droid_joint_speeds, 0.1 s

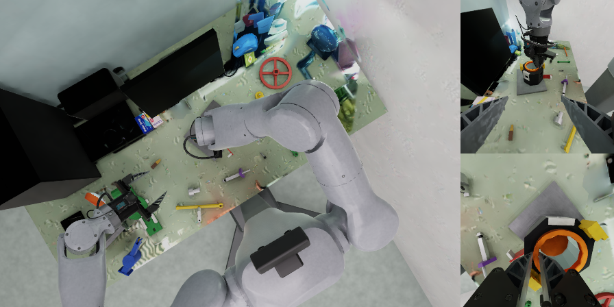R joints -152 95 120 -97 125 33 3, 353 -6 116, 1 0 -100, 92 -39 1, 8. L joints 61 7 -37 -108 -57 -6 -56, 314 232 249, 17 -80 -58, -98 -21 0, 81. Camera 247 5 1154, 4 -2 -100, -50 -87 0

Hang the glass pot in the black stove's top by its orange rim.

[0.00, 0.00, 0.00, 0.00, 0.00, 0.00, 0.00, 1.00, 0.00, 0.00, 0.00, 0.00, 0.00, 0.00, 0.00, 0.02]
